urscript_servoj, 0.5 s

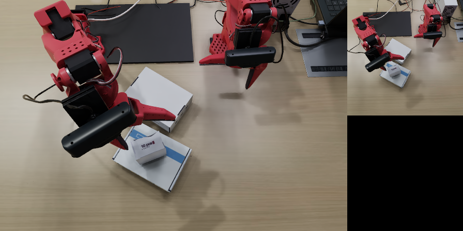R joints -32 27 -51 88 78, 253 -36 131, 38 21 -90, 31 -95 -9, 87. L joints -2 -96 77 84 -93, 106 190 44, 41 3 -91, 4 100 5, 116. Camera 349 27 514, -34 2 -94, 3 100 1
servoj([-0.5549, 0.4676, -0.8886, 1.5436, 1.3656]) # right
rq_move(63) # right
servoj([-0.0289, -1.6692, 1.3423, 1.4735, -1.6144]) # left
rq_move(0) # left

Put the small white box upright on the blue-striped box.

servoj([-0.5488, 0.3148, -0.8656, 1.6202, 1.3725]) # right
rq_move(61) # right
